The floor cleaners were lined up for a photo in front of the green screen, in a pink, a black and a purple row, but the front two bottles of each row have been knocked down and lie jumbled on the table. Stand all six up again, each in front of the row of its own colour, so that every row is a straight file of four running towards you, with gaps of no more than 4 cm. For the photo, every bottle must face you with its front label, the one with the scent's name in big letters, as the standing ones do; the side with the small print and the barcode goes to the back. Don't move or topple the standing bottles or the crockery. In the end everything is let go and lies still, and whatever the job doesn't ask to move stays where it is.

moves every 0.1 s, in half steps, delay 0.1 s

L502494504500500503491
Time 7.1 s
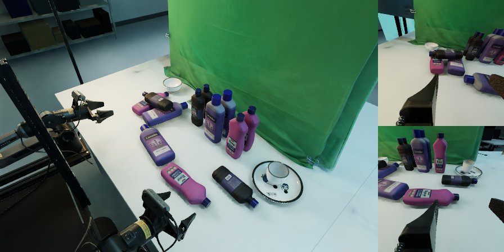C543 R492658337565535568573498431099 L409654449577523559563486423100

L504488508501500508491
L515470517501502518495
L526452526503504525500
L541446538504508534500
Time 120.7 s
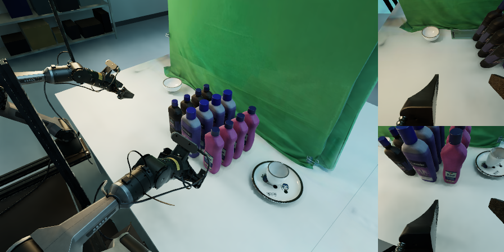C543 R499644363538571559580507440098 L429643466558567547562501422099

hold
hold
hold
hold
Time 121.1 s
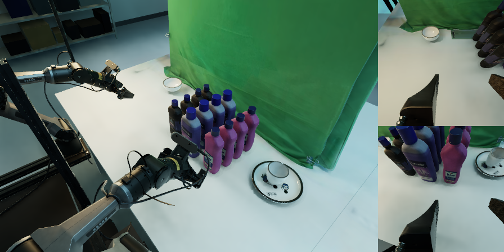C543 R499644363538571559580507440098 L429643466558567547562501422099

done
